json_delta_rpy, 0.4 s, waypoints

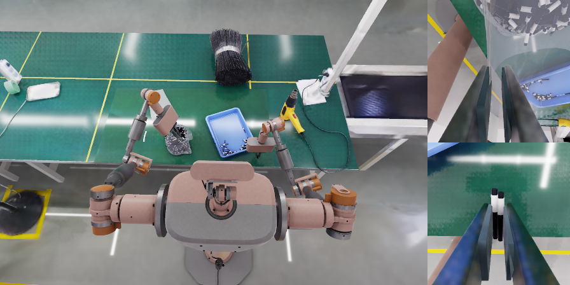R 431 -208 54, -1 -1 -100, 1 -100 1, 7. L 481 236 172, -26 -40 -88, 93 -36 -10, 8. Camera -189 6 1354, 47 3 -88, 3 -100 -1

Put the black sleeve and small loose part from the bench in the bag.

{"right": {"position": {"x": 0.1, "y": -0.1, "z": 4.6}, "rotation": {"roll": 0.3, "pitch": -0.3, "yaw": -0.1}, "grip": 0.03}, "left": {"grip": 0.04}}
